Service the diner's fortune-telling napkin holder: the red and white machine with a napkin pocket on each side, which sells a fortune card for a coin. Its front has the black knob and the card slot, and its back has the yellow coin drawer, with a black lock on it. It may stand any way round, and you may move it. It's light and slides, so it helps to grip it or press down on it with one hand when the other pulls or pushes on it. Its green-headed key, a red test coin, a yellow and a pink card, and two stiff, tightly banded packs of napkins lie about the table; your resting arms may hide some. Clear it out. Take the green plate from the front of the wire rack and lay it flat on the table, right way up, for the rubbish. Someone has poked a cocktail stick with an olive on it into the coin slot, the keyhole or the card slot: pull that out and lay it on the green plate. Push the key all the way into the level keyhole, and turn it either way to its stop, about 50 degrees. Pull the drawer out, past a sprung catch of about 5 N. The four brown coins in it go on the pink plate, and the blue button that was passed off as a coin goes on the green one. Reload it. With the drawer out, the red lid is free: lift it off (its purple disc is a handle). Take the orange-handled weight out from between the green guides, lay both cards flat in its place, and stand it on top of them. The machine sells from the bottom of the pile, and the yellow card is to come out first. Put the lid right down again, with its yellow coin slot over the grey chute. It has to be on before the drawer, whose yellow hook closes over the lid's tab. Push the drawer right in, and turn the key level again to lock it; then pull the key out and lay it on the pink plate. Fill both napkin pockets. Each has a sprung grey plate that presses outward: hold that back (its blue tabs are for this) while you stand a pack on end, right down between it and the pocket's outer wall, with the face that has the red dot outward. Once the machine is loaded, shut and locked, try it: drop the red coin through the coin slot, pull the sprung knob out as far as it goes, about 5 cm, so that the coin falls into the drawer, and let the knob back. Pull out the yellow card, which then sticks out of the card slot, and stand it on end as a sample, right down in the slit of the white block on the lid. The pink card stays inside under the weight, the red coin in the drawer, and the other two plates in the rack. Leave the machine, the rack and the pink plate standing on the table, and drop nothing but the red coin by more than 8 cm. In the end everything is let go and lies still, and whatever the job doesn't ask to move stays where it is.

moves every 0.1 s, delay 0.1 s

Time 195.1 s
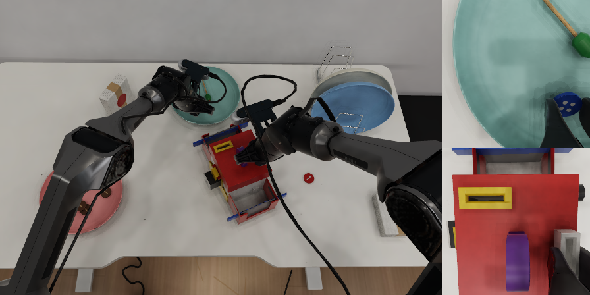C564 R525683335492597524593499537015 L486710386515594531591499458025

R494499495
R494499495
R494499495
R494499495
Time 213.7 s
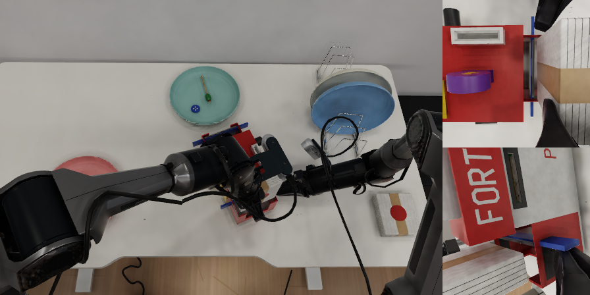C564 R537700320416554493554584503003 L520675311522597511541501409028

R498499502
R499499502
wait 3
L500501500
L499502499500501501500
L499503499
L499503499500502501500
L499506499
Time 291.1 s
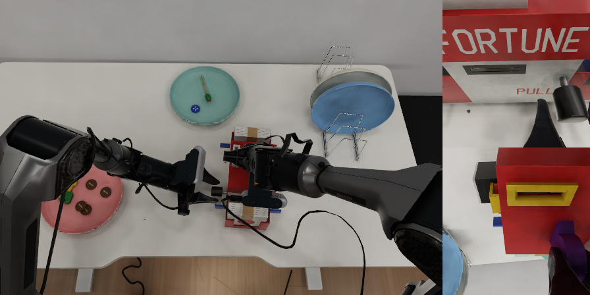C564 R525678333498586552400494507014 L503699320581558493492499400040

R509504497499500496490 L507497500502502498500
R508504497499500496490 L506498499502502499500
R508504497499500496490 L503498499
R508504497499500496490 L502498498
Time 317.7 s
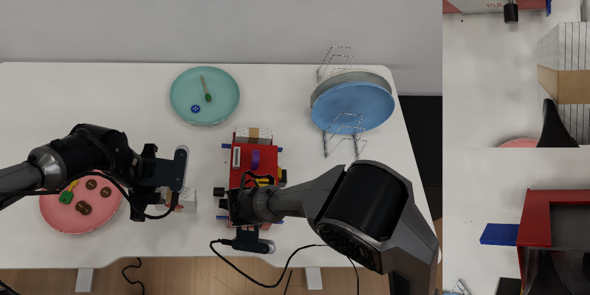C564 R528703311520593530403515517034 L476671308527596501492503400028

R502502501
R501502501
R501502501
hold
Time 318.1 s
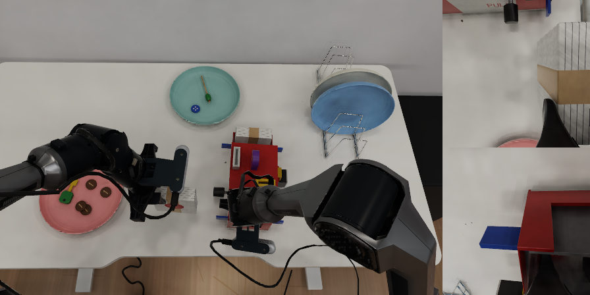C564 R528704311520593530403515517034 L476671308527596501492503400028

R502501500
R502500500
hold
hold
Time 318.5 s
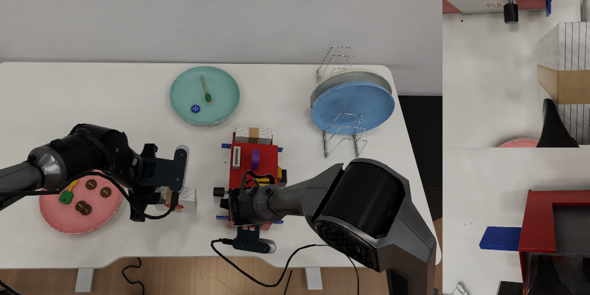C564 R528704311520593530403515517034 L476671308527596501492503400028

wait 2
R501503500
R502506501
R501505501
R502506501499500500500
R502507502
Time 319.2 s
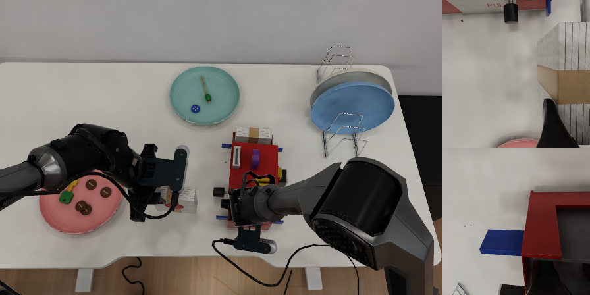C564 R529706311520593530403515517034 L476671308527596501492503400028

R501506502
R501505502
R501505503
R501505503
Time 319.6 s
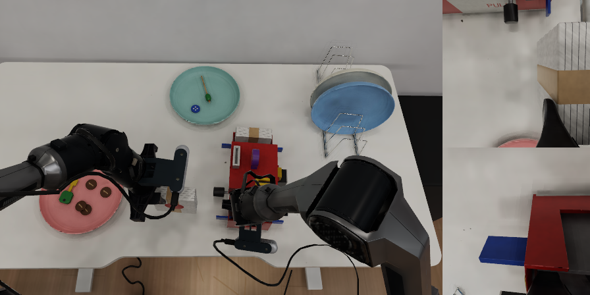C564 R529708311520594529403515516034 L476671308527596501492503400028

R501506504
R502505504
R502505504
R500500500500500500500
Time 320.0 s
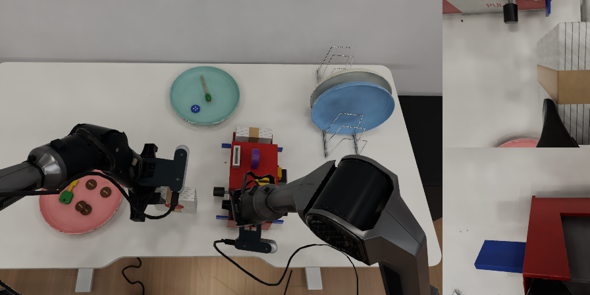C564 R529708312519594529402515516034 L476671308527596501492503400028

hold
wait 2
R500501501501498500500
R500501502502495500500
R501501503502493499500
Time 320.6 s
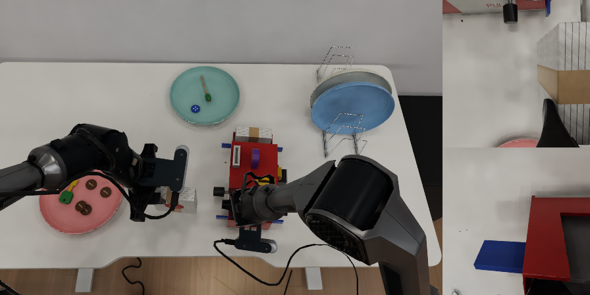C564 R529708312518594530402514516034 L476671308527596501492503400028

R501501503502492499500
R502502503501493498500
R502503502501494498500
R503504501500496498500
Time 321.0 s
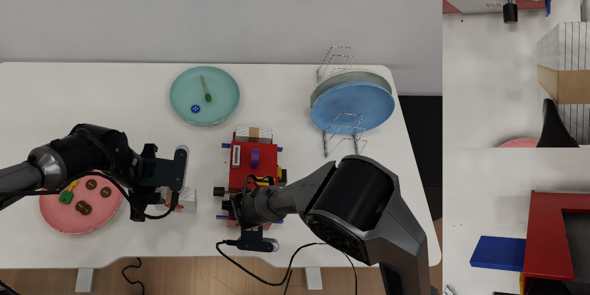C564 R528709313516593533401513511034 L476671308527596501492503400028

R503505501500497498500
R500500500500500500500
hold
hold
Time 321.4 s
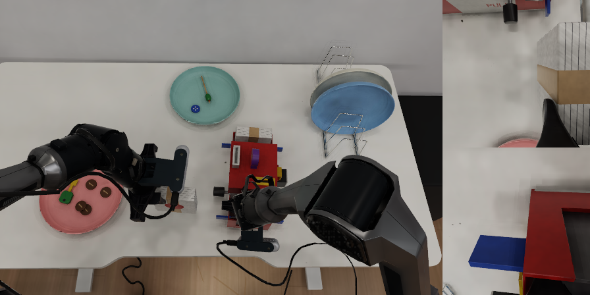C564 R528709313516593534401513511034 L476671308527596501492503400028

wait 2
R502500500500499500500
R502500500
R503500499500498500500
R503499499500498500496
R503499500
R502499500
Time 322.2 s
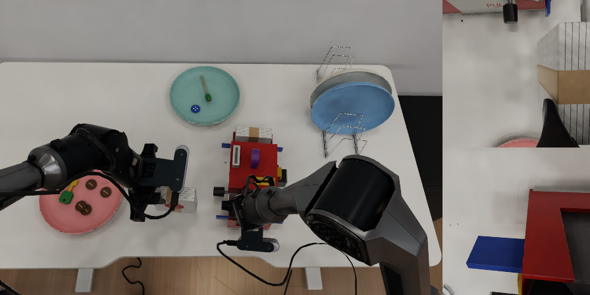C564 R528709313514593534401511510032 L476671308527596501492503400028

R503498500
R503498501
R503499500
R503499500
R503499500
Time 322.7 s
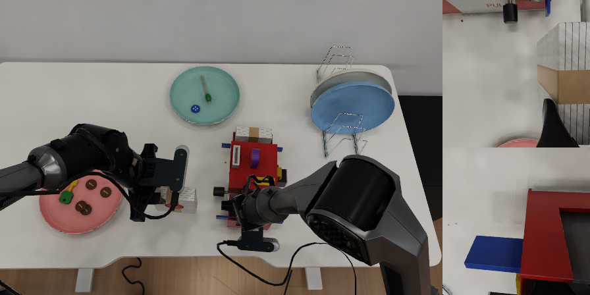C564 R528709313513593534401511509031 L476671308527596501492503400028

R502499501
hold
hold
hold
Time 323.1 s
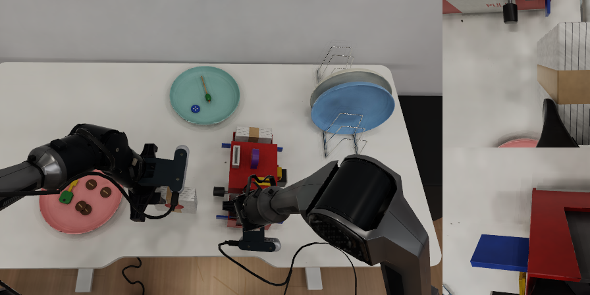C564 R528709313514593534401512509030 L476671308527596501492503400028

hold
R501499500
R502500500
R502500500
hold
R501501501
R501502501
R502503501
R501502501
R501502500
R501503500
R501503500
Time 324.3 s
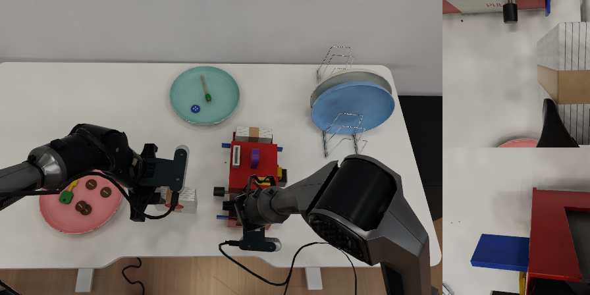C564 R528709313514593534401512508030 L476671308527596501492503400028

R501502500
R502502499
R502502499
R501502500
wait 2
R501502499
R501502499
R501502499499500499492
R501502499499500499492
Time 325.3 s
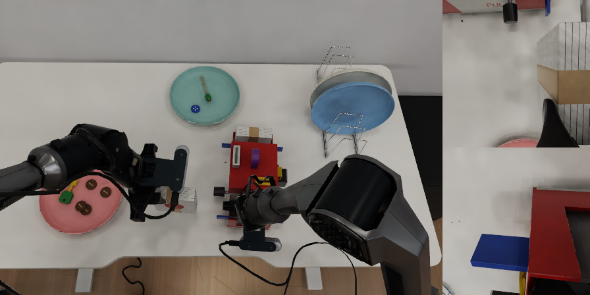C564 R528709313514593534401511508027 L476671308527596501492503400028

R502501499
R502501499
R502501499
R502501499
R502501499
R502501499
R502501499
R502501499
R502501499
R502501499
R502501499
R502501499
R502501499
R502501499
R502501499
R502501499
R501500499
R501499498
R501498498
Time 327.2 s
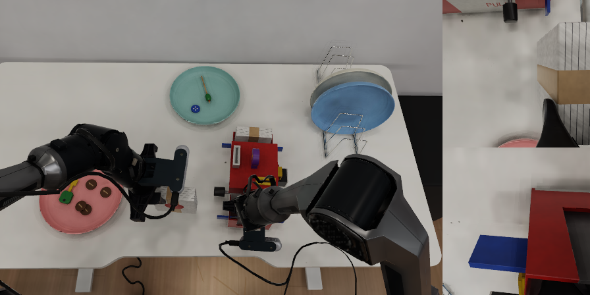C564 R529709313514593534401512508024 L476671308527596501492503400028

R501498498
R501498498
R501498498
R501498498
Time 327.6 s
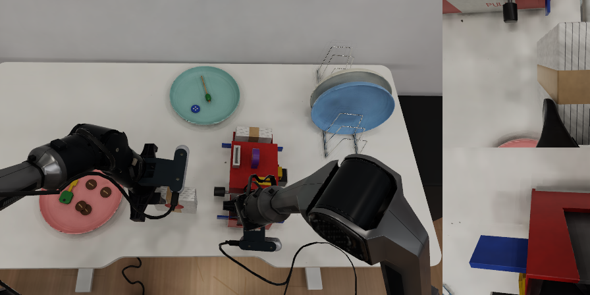C564 R529709313514593534401512508023 L476671308527596501492503400028

R500497498
R500498499
R499498499
R497498499
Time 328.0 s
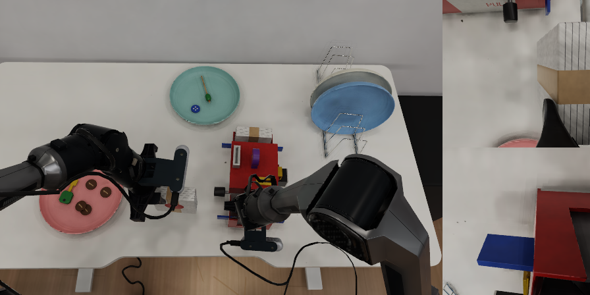C564 R530708313516593534401514509023 L476671308527596501492503400028

R497499499
R497499499
R497499500
R497499500
R497499500
R497499500
R497499500
R497500500
R498500500
R498500500
R498500500
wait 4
R498496498
R497491497
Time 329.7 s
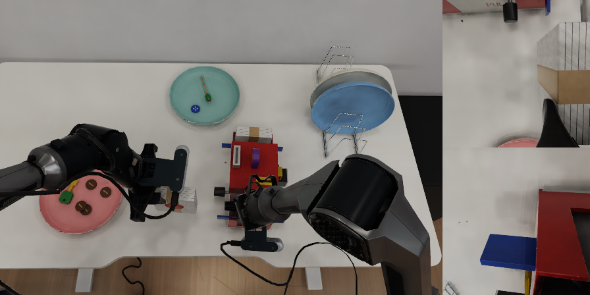C564 R530708313516593533401513509023 L476671308527596501492503400028

R497486496
R498482496
R500476495
R501471495
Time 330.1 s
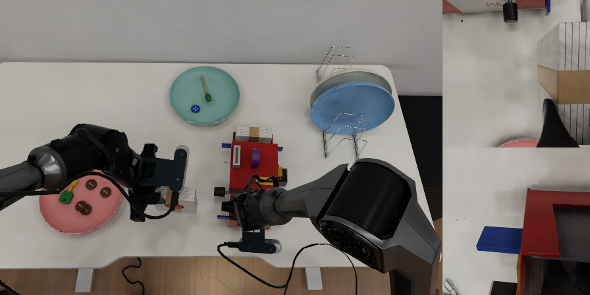C564 R527703311513593533401511508023 L476671308527596501492503400028

R500468495
R500467495
R501478497
R500487501
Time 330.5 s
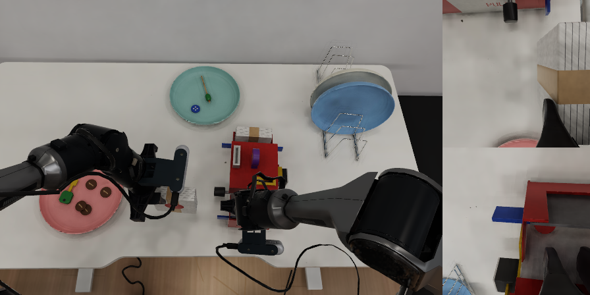C564 R527694309514593533401512509023 L476671308527596501492503400028

R500494503
R500496504
R500496504
R500496504
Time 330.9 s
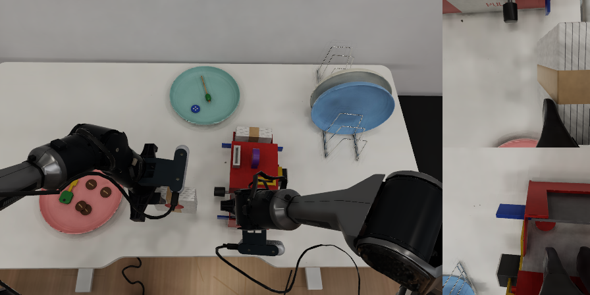C564 R527693308515593533401513508023 L476671308527596501492503400028

R500497503
R500498502
hold
hold
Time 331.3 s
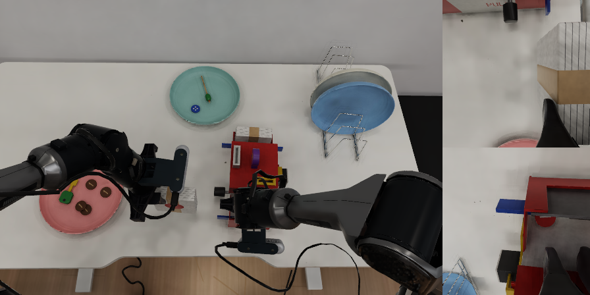C564 R527692309516593534401513508023 L476671308527596501492503400028

hold
hold
R514495499500500501510
R528489498500500501510
R533489496500500500505
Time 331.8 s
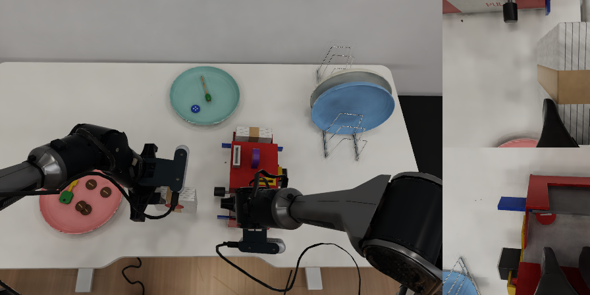C564 R529690309515593534401513509029 L476671308527596501492503400028

R537496496
R540501496
R538503496
R539503496 L515500499
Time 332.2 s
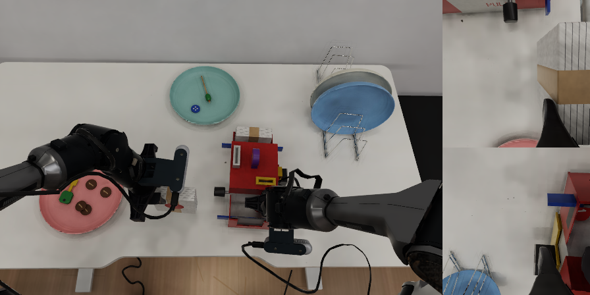C564 R541688308516593534401513510032 L476671308527596501492503400028

R540503496 L529500499
R538503496 L536499500
R539504496 L540497502503500499490
R540504495 L541497503503499499490
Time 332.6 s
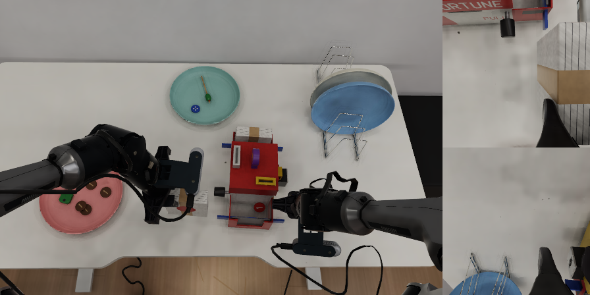C564 R554688307516593534401513511032 L483672307526596499492501400028

R537503495 L539497502503499499490
R523503496 L541497503503499499490
R510503497 L544496502503500499490
R502503497 L539496502503500499490
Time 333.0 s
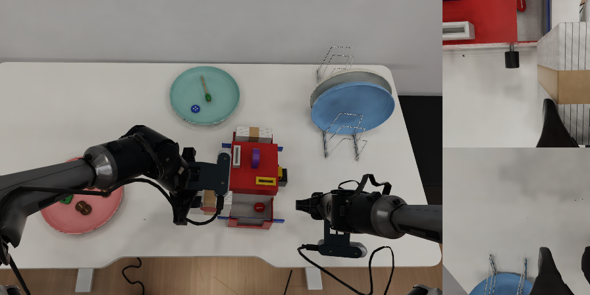C564 R565688307515593534401512510032 L498673307526597501492503400028

R500503497 L536496502
R500503496 L532496502
R501503496 L529496501
R501502497 L524496499
